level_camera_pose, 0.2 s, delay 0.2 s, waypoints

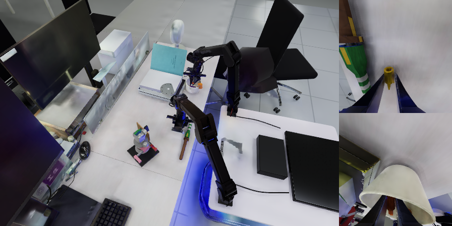R 167 974 1034, -20 95 -25, 96 24 14, 14. L 70 1004 677, 0 100 -8, -96 2 26, 22. Camera 1023, 0 79 62, 100 0 0
R542743509480595475596524514014 L518751419500600492404502526022

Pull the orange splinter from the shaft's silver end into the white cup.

R542743507480594472596524514023 L517749418497599490404500526041
